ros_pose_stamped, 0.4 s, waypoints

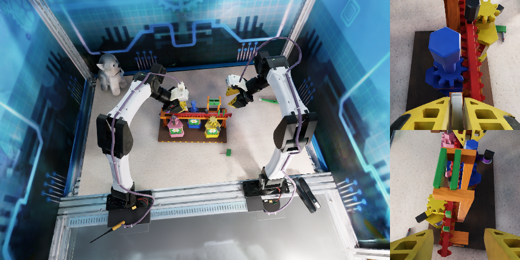R 326 -167 259, 1 75 -66, 100 1 3, 42. L 351 30 190, -12 -70 -70, -99 15 1, 9. Camera -185 9 982, 46 -2 -89, -9 -100 -2
right_pose: {position: {x: 0.3258, y: -0.1670, z: 0.2590}, orientation: {x: -0.636, y: -0.653, z: -0.297, w: 0.284}}
right_gripper: {position: 0.0415}
left_pose: {position: {x: 0.3507, y: 0.0300, z: 0.1898}, orientation: {x: 0.605, y: -0.697, z: 0.246, w: 0.296}}
left_gripper: {position: 0.0092}

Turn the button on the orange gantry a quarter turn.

right_pose: {position: {x: 0.3257, y: -0.1671, z: 0.2591}, orientation: {x: -0.636, y: -0.653, z: -0.297, w: 0.284}}
right_gripper: {position: 0.0421}
left_pose: {position: {x: 0.3709, y: 0.0280, z: 0.1948}, orientation: {x: 0.676, y: -0.626, z: 0.283, w: 0.267}}
left_gripper: {position: 0.0000}
